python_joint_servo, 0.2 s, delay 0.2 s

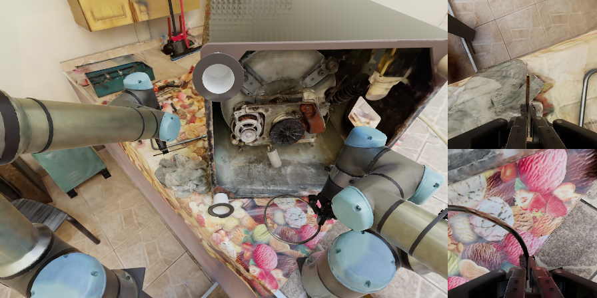R joints -66 -44 -154 -81 101 -135, 153 -332 83, -21 11 -97, -36 -93 -3, 5. L joints 62 -84 120 -130 -92 44, 480 196 111, 5 -5 -100, 95 31 3, 4. Camera -121 2 717, 70 -5 -72, -8 -100 0
right.servo_j([-1.145, -0.769, -2.680, -1.408, 1.765, -2.353])
right.gripper.move(0.005)
left.servo_j([1.083, -1.467, 2.087, -2.262, -1.606, 0.774])
left.gripper.move(0.004)

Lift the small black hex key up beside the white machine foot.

right.servo_j([-0.881, -0.916, -2.803, -1.111, 1.749, -2.161])
right.gripper.move(0.000)
left.servo_j([0.927, -1.694, 2.253, -2.226, -1.619, 0.655])
left.gripper.move(0.000)
